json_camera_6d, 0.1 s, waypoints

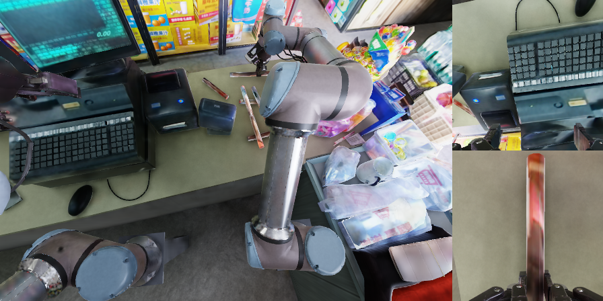R 167 -404 958, -5 38 92, 8 92 -38, 22. L -369 -123 403, -6 -10 99, -100 6 -6, 87. Camera 761, 4 -39 -92
{"right": {"position": [0.167, -0.404, 0.958], "rotation": [0.995, -0.061, 0.075, 0.085, 0.921, -0.380], "gripper": 0.022}, "left": {"position": [-0.369, -0.123, 0.403], "rotation": [0.051, 0.993, 0.106, -0.997, 0.057, -0.059], "gripper": 0.087}}

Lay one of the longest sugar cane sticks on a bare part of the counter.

{"right": {"position": [0.169, -0.404, 0.960], "rotation": [0.995, -0.066, 0.078, 0.091, 0.921, -0.379], "gripper": 0.000}, "left": {"position": [-0.369, -0.123, 0.403], "rotation": [0.051, 0.993, 0.106, -0.997, 0.057, -0.059], "gripper": 0.087}}
